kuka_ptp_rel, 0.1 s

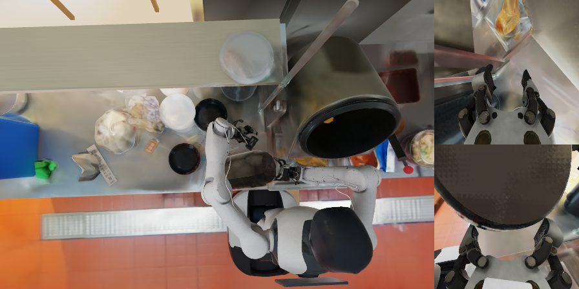R joints -150 92 108 -113 17 9 -64, 315 104 190, 18 97 -15, 98 -18 6, 121. L joints 153 53 -128 -59 80 -31 72, 495 201 240, -9 -76 -65, -74 49 -46, 58. Camera 367 400 1579, 7 0 -100, -3 -100 0

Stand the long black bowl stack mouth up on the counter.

R: PTP_REL {A1 -0.60, A2 -0.15, A3 -0.68, A4 0.35, A5 -0.62, A6 -0.06, A7 -0.48}
L: PTP_REL {A1 -0.54, A2 -1.12, A3 0.57, A4 -0.19, A5 1.31, A6 1.53, A7 -0.08}
L: GRIP(54.6)
